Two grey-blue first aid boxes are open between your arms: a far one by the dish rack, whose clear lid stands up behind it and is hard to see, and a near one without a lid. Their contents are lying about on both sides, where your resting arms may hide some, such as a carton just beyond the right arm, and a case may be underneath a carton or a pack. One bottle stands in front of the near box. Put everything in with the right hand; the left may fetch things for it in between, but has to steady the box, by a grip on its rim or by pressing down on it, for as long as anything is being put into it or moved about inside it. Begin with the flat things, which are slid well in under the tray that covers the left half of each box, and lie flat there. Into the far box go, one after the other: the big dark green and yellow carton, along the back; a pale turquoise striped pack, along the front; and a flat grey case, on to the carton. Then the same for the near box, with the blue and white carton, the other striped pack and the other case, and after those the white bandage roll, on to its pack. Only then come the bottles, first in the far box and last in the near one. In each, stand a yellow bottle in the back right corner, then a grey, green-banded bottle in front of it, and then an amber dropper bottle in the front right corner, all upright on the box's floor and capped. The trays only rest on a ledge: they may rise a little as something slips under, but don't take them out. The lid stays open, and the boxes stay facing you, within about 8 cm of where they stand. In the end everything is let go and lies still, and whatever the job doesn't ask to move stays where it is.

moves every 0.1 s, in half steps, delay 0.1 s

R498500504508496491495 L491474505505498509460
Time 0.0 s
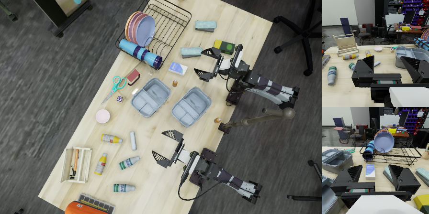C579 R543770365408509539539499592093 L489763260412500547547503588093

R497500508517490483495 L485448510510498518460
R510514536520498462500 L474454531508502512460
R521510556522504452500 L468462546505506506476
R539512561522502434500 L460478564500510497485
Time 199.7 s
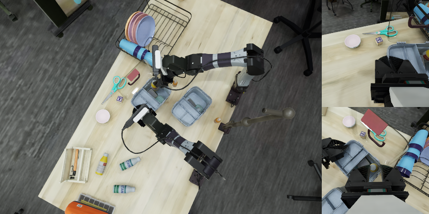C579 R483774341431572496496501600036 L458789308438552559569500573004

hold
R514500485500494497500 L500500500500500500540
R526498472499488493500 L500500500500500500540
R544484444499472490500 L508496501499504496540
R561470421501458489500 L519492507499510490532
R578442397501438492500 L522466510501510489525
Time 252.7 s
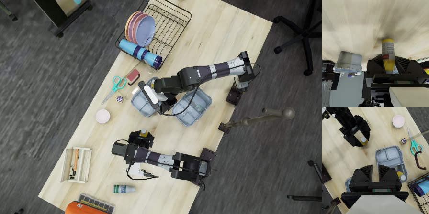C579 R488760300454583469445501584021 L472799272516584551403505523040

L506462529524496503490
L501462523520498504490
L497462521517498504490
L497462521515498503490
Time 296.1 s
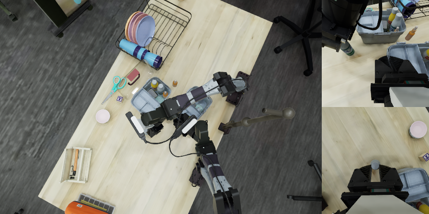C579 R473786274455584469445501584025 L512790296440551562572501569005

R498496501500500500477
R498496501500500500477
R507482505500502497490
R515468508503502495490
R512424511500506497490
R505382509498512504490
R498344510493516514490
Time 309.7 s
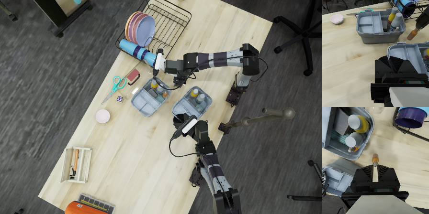C579 R517788343485599502521501598014 L512790296440551562572501569005

R595354479500512543490
R609370467497514537490
R617388461495516528490
R623402456490522516490
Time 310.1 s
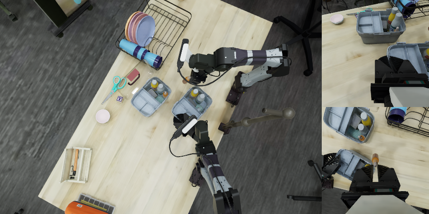C579 R533764339461592502523508597014 L512790296440551562572501569005

R626412453485526507490
R619422445482530497490
R608428442479532491490
R578464434485526479490
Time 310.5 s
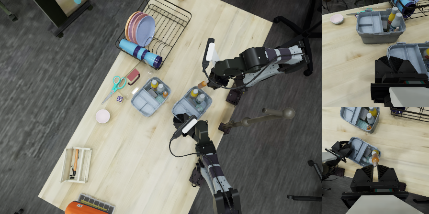C579 R551750328457590497527516595014 L512790296440551562572501569005

R549496431491520471490
R512542440501516467490
R482574445508512467490
R474584464512510471490
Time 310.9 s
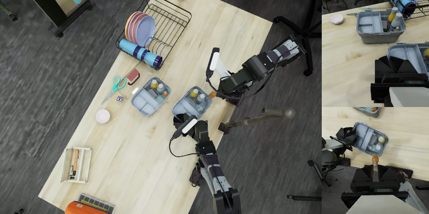C579 R559752316472596495532514594014 L512790296440551562572501569005

R479582476513506475490
R485556486508504485490
R492534491505504490490
R495514494
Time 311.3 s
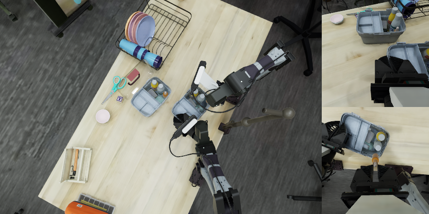C579 R556766312488599504536501593014 L512790296440551562572501569005

R496502495
hold
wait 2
R492510494500502503490
R482520489497500505490
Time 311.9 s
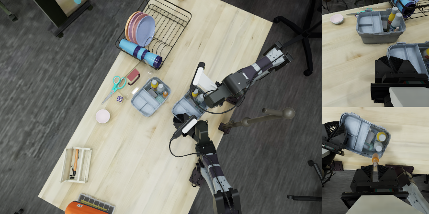C579 R555766312488599504537501593014 L512790296440551562572501569005

R485538489497500505490
R489548493
R493550495
R495546497497500505490
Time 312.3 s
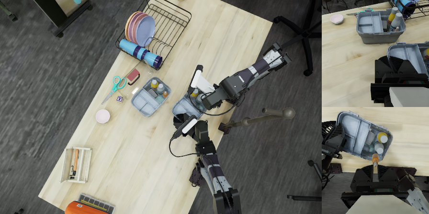C579 R555775312489599505537499593014 L512790296440551562572501569005

R492538497497500508490
R490534495497500508490
R490532495497500508490
R490532495497500508490
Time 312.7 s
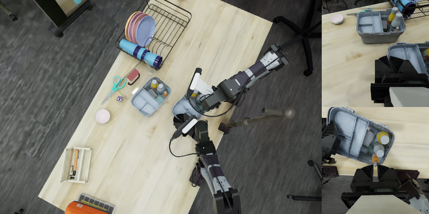C579 R555782312490599505537499593014 L512790296440551562572501569005

R492528497495500507490
R492526497495500507490
R490524495495500507490
R492524497497500505490
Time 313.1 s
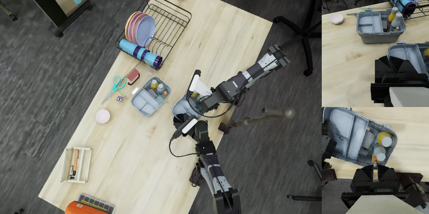C579 R555789312489599505537499593014 L512790296440551562573501569005

R496516498497500503490
R501512502498500501490
R503506500
hold
